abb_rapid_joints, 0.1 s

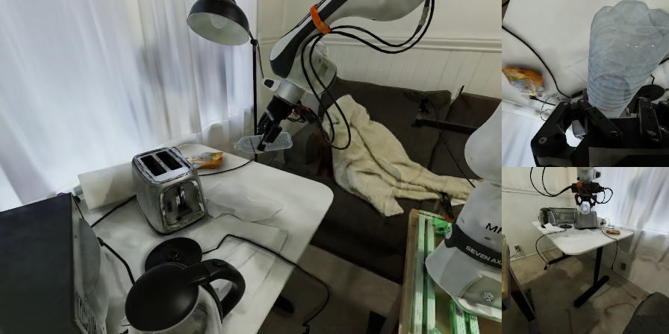R joints -44 12 31 -129 40 150 -89, 590 -89 200, 35 34 -88, -68 73 1, 61. Camera 223 560 552, 45 -73 -51, -85 -52 0
MoveAbsJ [-44.0,11.5,30.8,-128.8,39.8,150.0,-89.3], vmax, fine, tool0;
g_MoveTo 60.7;

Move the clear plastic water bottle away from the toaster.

MoveAbsJ [-46.8,17.3,30.9,-126.0,43.9,151.7,-97.5], vmax, fine, tool0;
g_MoveTo 21.4;
